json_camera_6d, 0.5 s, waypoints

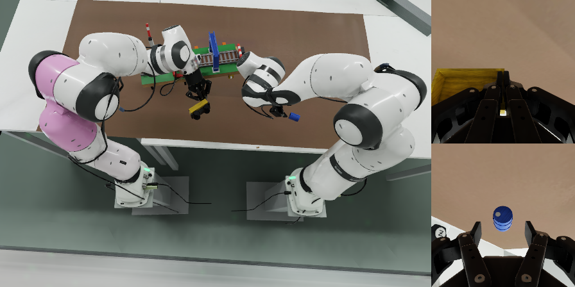R 325 -152 1091, 64 48 60, 39 -88 28, 61. L -49 -192 1107, 34 69 64, 81 -56 18, 5. Camera 1042, 1 -30 -95
{"right": {"position": [0.325, -0.152, 1.091], "rotation": [-0.661, -0.053, 0.749, 0.389, -0.877, 0.282], "gripper": 0.061}, "left": {"position": [-0.049, -0.192, 1.107], "rotation": [-0.479, -0.458, 0.749, 0.811, -0.558, 0.177], "gripper": 0.005}}

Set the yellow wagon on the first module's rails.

{"right": {"position": [0.325, -0.152, 1.091], "rotation": [-0.661, -0.051, 0.749, 0.390, -0.876, 0.284], "gripper": 0.062}, "left": {"position": [-0.072, -0.247, 1.015], "rotation": [-0.588, -0.693, 0.416, 0.808, -0.490, 0.326], "gripper": 0.000}}
